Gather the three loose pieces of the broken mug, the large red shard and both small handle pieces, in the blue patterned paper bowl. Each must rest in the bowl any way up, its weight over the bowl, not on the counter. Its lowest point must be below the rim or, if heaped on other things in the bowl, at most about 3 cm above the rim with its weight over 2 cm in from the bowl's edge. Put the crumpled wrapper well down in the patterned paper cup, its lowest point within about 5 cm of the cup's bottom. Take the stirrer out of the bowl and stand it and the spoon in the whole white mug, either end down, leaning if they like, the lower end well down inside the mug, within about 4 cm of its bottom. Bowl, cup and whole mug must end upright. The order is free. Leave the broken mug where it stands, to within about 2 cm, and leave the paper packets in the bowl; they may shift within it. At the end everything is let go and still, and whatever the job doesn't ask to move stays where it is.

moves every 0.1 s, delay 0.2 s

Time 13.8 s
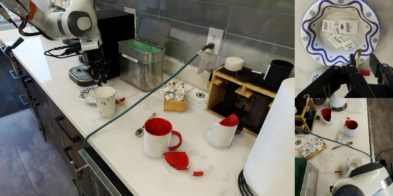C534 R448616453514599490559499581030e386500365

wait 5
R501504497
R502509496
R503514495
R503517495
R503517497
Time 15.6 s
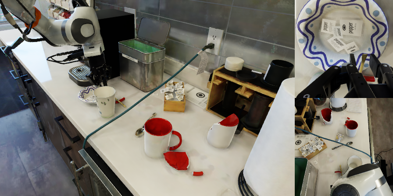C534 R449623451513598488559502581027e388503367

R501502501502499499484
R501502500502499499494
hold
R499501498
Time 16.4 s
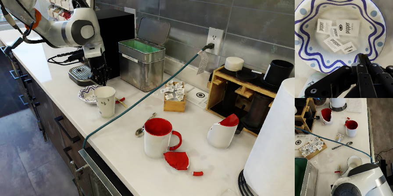C534 R450623452514598490558500581004e388503367

R498498498
R498498499
R499498500
R500498500
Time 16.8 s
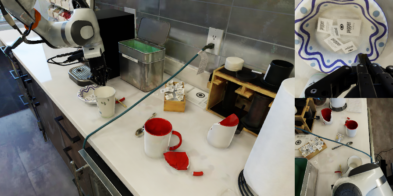C534 R450624452514598490558500581004e388503367

R500498501
R500498501
hold
hold
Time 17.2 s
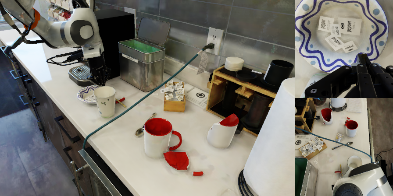C534 R449623452514598490558500581004e388502367

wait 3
R500486501
R500472501
R509454492504506499496
R518441481507511499496
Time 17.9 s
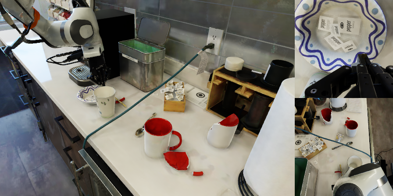C534 R450622452515598490558499581004e387502366

R526436469511516499496
R529437459514520500496
R530443453516522501496
R531449453518523502496
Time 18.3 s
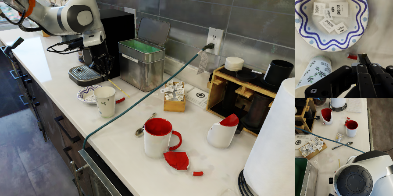C534 R458603447517598499567489574004e384495356

R532456453519523503496
R534460454520523504496
R536465454521522505496
R539469455522521505496
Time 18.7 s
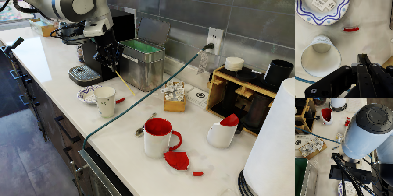C534 R468589435517598511580480556004e380490344

R542473454522520506496
R544475454522519507496
R545478455521518508496
R547479456521517509496
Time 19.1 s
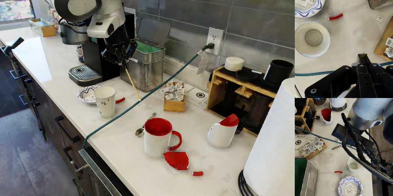C534 R481579420515595528592476531004e377487335

R548482458521516510496
R549482459521515511496
R551482460521514513496
R554483462521514514496
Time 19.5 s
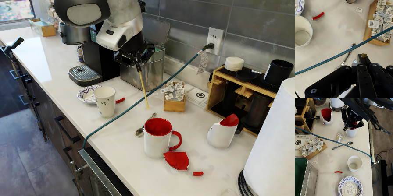C534 R496572402515586548598481504004e379487331

R554487466520512514496
R553492469518510514496
R537514479511505509496
R523535488505501505496
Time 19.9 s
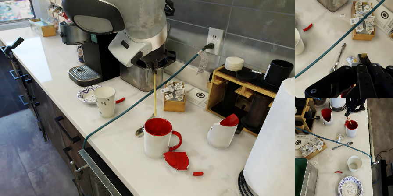C534 R509567388513576564599495485004e385489331

R511548495501498502496
R505551498501497502496
R503550495
R504548491
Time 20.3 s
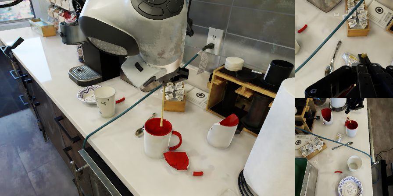C534 R513575383512574567599500483004e391491333

R505545489
R505541490
R506533493
R506526495
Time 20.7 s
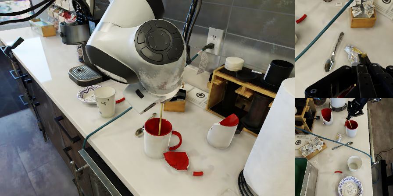C534 R512591380510573567599501485004e396494335

R507516499
R507509501
R507505502500501499518
R507504502500501499518
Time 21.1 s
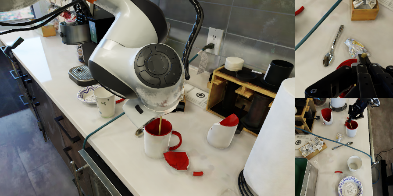C534 R512596378509574567599501485004e398495336

R506504503500500499517
R505504503501500499506
R505503502
R504502500
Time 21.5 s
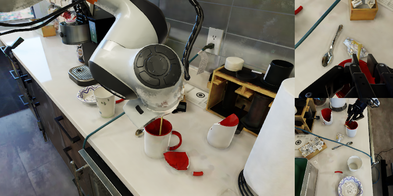C534 R512596378510574567599500484022e398495336

R504501500
R503499500
R502498501
hold
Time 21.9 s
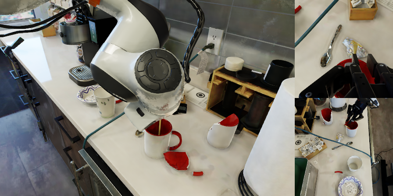C534 R513597378511573567599500484022e399496337

hold
hold
hold
hold
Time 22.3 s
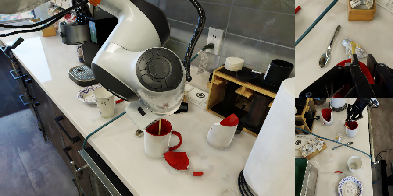C534 R514597379511573567599499484022e399496336

hold
R497487493
R495473486500501502500
R500475479496494496500
R501480474490487492500
R506496473484476486514
R510511473479469482514
R514521473477463481511
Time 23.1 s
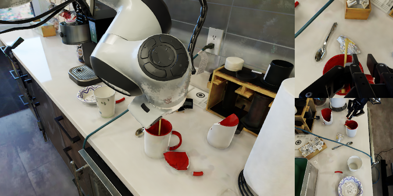C534 R516592373512576564599492490024e399495335

R520528471475460481500
R524531469474458482500
R527531468474457482500
R528531468474456484500
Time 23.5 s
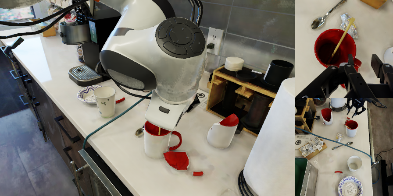C534 R520596366508586551592474528036e402497337

R529530468474455486500
R529529468475454489500
R530528469475453490500
R531527469476452493500
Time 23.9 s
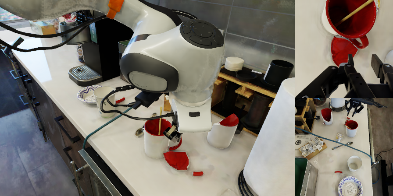C534 R526605358505595532566473570036e410503340

R531525469476451496500
R528529473480458499500
R523533477483465501500
R515535484489478502500
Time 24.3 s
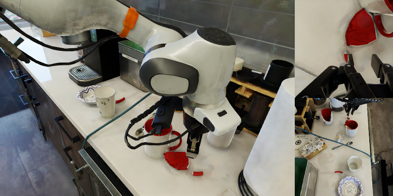C534 R533614350503599511524488596036e417511343

R509535490493488502500
R506522493496494501500
R505509495497496500500
R506499496497497499500
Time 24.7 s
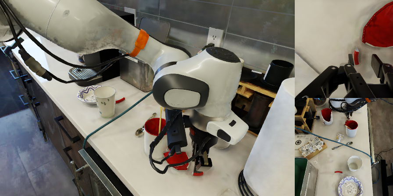C534 R537625347499600503504497600036e424519345

R505494496498498498500
R504494496498498498500
R503495496498498499500
R502496496498498499500
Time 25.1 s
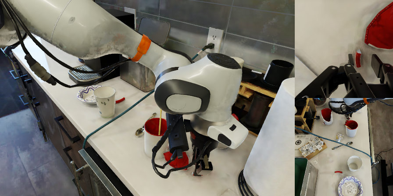C534 R538627347499600502503498600036e425521345

R501497497
R500498499
hold
R498499500
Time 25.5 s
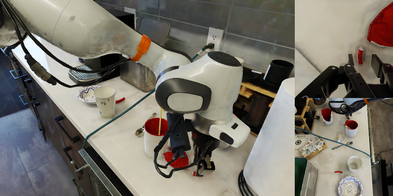C534 R538627346500600500501500600036e425521345

R498499500
R498499500
R498499500
R498499500
R498499500
R498500500
R497500500
R497501500
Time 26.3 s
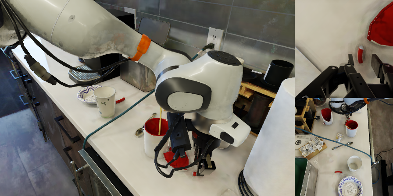C534 R539626346500600500501500600036e425521345

R498501500
hold
hold
hold
hold
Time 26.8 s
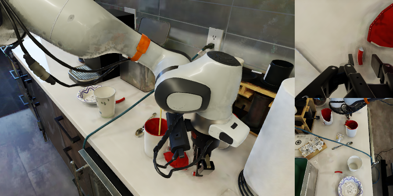C534 R538626346500600500501500600036e425520345

R500504500500501500500
R500509500500503500500
R500513500500503500500
R500517500500503500500
R502517501500503500500
R503517501500503500500
R505514501500503500500
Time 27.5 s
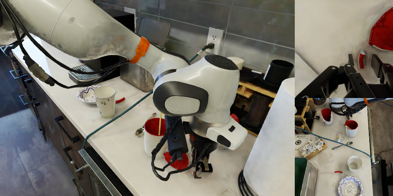C534 R537629345500600500501500600036e425520345

R505512501500503500500
R506509501500503500500
R506508501500503500500
R506507501500503499464
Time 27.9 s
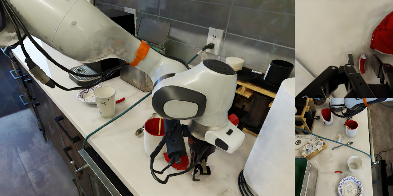C534 R536631346499600500501500600036e425521345

R506506501500503499464
R506506501500503500468
R505506501500503500478
R505506501500503500488
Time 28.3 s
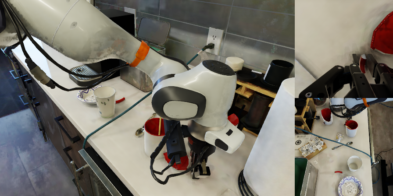C534 R537632345500600500501500600018e425521345

R505505501500503500491
R505505501500502500491
R504505501500501500491
R502505500
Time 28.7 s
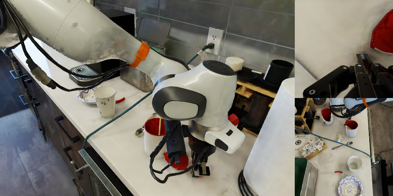C534 R537632346500600500503500600010e425522345

R500505500
R498505499
R497505499
R497505499
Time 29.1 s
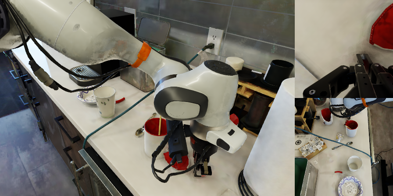C534 R539632346501600500504500600010e426522345

R497505499
R497505499
R497505499
R497505499
R497505499
R497505499
R496505499
R496505499
R496505499
R496505499
R496505499
R496505499
R496492499
R496479499
R486457506500497501491
R476435514500494502491
R461420525500490502491
R448412532499487502491
R435419540499485502491
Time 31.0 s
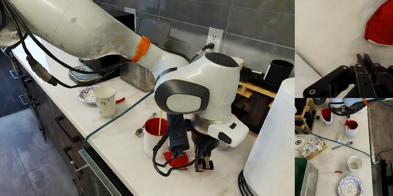C534 R539625348502600501502499600010e424519346

R426429543499485503491
R421443547498485503491
R420453548498486503491
R419462551498487503491
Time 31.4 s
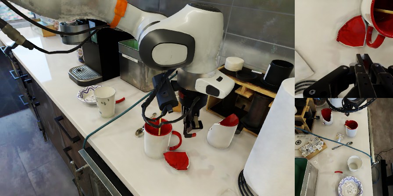C534 R528604362502600501489499599010e412507346

R420468552499487502491
R420474552498487502491
R421478551498487501491
R423483551498487501491
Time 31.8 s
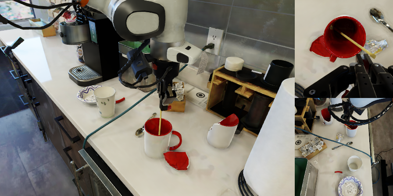C534 R511594382501600501477499597010e399498346

R424486551498488501491
R427491550498488500491
R429494549498488500491
R430499549498488499491
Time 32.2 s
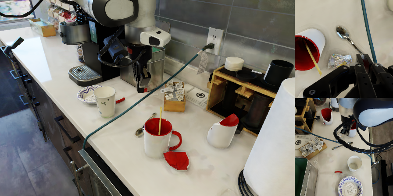C534 R492591402499600501465499594010e391494346

R433502549498488498491
R435508548499488497491
R437512548499488497491
R439520545499487497491
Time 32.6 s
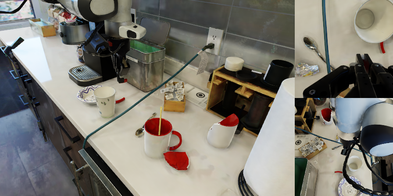C534 R472594422497600500455499589010e386492348

R442526543499487497491
R446538539499488497491
R449547535499488497491
R456555527499489497491
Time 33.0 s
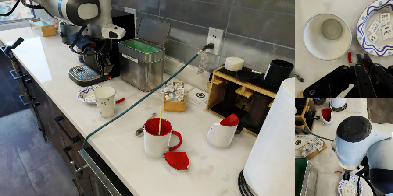C534 R454601439497600501445498583010e383493352

R462560521499490496491
R477552510499493496491
R488543501499495497491
R497527496499496497491
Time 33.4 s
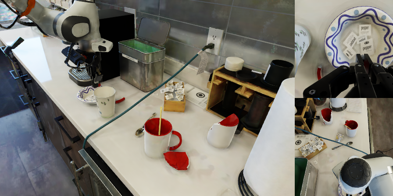C534 R440619450497600500437498578010e384497360

R501515494500497497491
R501503494500497497491
R501496494500497497491
R500496492499497497517
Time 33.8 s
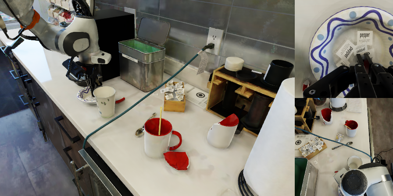C534 R438630451497600500436498577010e387501365

R500496492499497497517
R500496492499497497517
R500495492500497497507
R499494493500498498500
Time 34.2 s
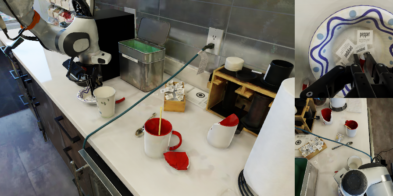C534 R438630451498600500436498577023e387501365

R498493494
R498493495
R498493497
R498496498
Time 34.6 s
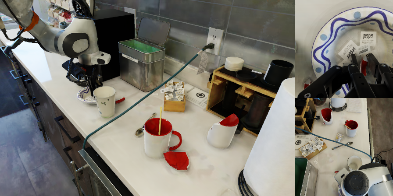C534 R438630450500600500435500576027e386500365

R499498499
hold
R500502501
R500502501
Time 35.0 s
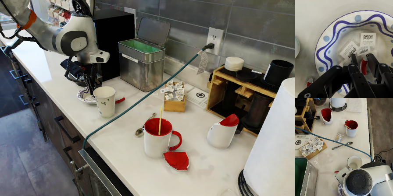C534 R438629449500600500435500576027e386499363

R500502502
R500502502
R500502502
R501502501
R501502501
R501502501
R501502502
R500501502
R501501502
R501500502
R501500502
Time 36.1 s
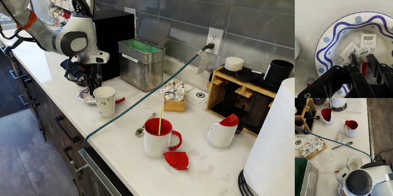C534 R438629449500600500434500576027e385499363

R501499502
R501499502
hold
hold
hold
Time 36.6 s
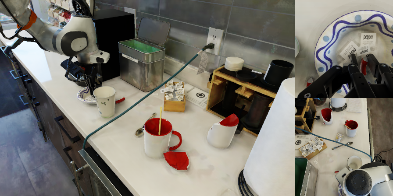C534 R438629449500600500434500576027e386500364

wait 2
R497486500
R495471500
R507466499
R519464496498500500500
R542473492498500500510
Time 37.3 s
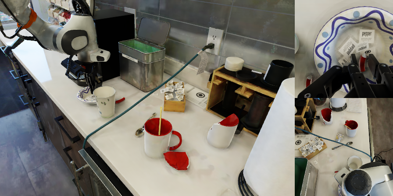C534 R439627450500600501434500575027e386499363

R562483489497500500510
R573489482498500501507
R575493478499501502500
R559506482
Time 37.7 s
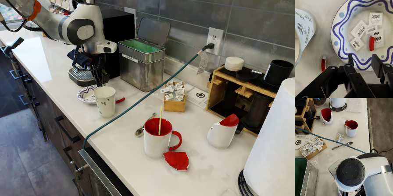C534 R450618449502600500436501577037e387499362

R540517488
R517527497500499503500
R503533502500499503500
R498524505
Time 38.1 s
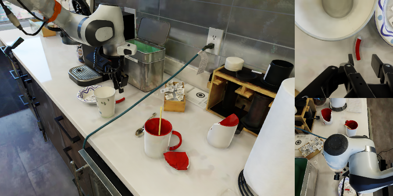C534 R469619443502600499437502578037e394503363

R498514506
R499504506503499501500
R499499506503499500500
R500498504
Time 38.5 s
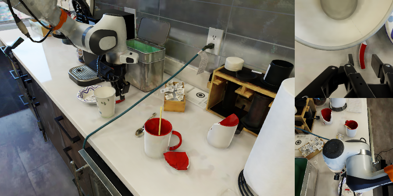C534 R469627442500600497437502578037e396506366

hold
hold
R499500498
R499500498
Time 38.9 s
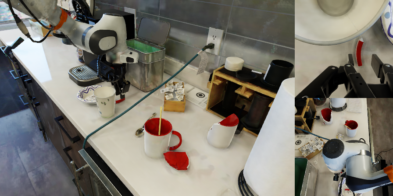C534 R469626444500600500437501577037e396506366

R499500498
R499500498
R499500498
R499500498
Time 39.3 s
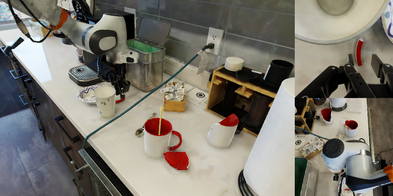C534 R469626444500600500437500577037e396506366

R499500498
R498500498
R499499498
R499499499
R499498499
R499498499
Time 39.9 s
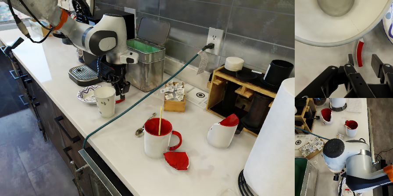C534 R469627444500600500437500577037e396506366

hold
hold
hold
hold
hold
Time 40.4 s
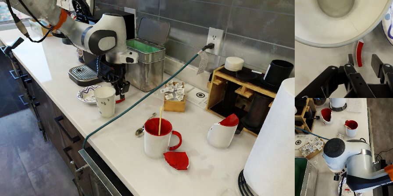C534 R469626444500600500437500577037e396506366

R500505500
R500508499500501500500
R500513499
R500516500
R501517501
R502517502
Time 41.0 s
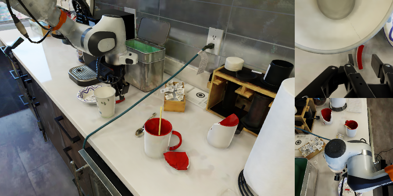C534 R468628443500600500437500577037e396506366

R503515503
R503512504
R503509504
R503507504
